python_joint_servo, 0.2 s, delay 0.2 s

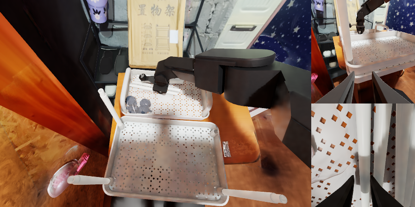R joints -60 0 101 -35 -54 25 50, 637 -11 26, 14 -1 -99, 96 -24 14, 27. L joints -64 -17 -7 100 -5 -4 49, 129 178 108, 91 -40 -10, -41 -91 -1, 29. Torso joints 38. Base. Camera 216 24 613, 50 -1 -86, 0 -100 1
right.servo_j([-1.054, -0.001, 1.764, -0.616, -0.934, 0.435, 0.870])
right.gripper.move(0.027)
left.servo_j([-1.111, -0.291, -0.127, 1.748, -0.079, -0.065, 0.859])
left.gripper.move(0.029)
torso.move(0.038)
base.move(0.000, 0.000, 0.000)

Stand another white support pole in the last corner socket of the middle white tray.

right.servo_j([-1.045, -0.016, 1.769, -0.586, -0.929, 0.442, 0.856])
left.gripper.move(0.030)
